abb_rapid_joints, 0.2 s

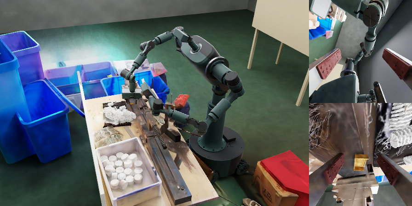R joints 31 107 114 26 -47 70 -36, 486 -177 70, -3 -32 -95, 96 -27 6, 55. L joints -8 77 -34 -70 -145 52 -36, 431 16 332, -11 -98 15, 52 7 85, 70. Camera 928 1533 1268, -29 -77 -56, -94 35 0
T_ROB_R: MoveAbsJ [30.6,107.2,113.7,26.1,-47.0,70.2,-36.2], vmax, fine, tool0;
T_ROB_R: g_MoveTo 55.1;
T_ROB_L: MoveAbsJ [-8.2,76.9,-33.7,-69.8,-145.0,51.6,-36.1], vmax, fine, tool0;
T_ROB_L: g_MoveTo 70.2;

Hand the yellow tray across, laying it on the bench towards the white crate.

T_ROB_R: MoveAbsJ [29.9,107.0,113.5,25.1,-46.8,71.1,-35.7], vmax, fine, tool0;
T_ROB_R: g_MoveTo 50.3;
T_ROB_L: MoveAbsJ [-7.6,77.0,-33.7,-69.8,-145.0,51.9,-36.0], vmax, fine, tool0;
T_ROB_L: g_MoveTo 69.2;
